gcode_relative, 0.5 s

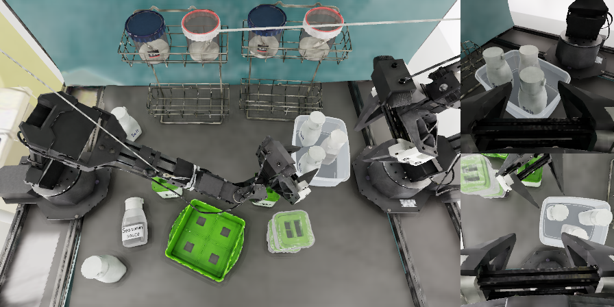R -20 -259 276, -2 44 -90, 100 -1 -3, 62. L 4 -184 147, 48 -85 -20, -87 -49 0, 63. Camera -258 -1 701, 45 0 -89, -2 -100 -1

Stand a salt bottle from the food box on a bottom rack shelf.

T1 G91 G1 X-1.7 Y-1.4 Z-1.4 A0.1 B-0.1 C0.8 S63.0
T2 G91 G1 X-3.4 Y-1.2 Z-1.6 A-0.9 B0.5 C-0.7 S63.0
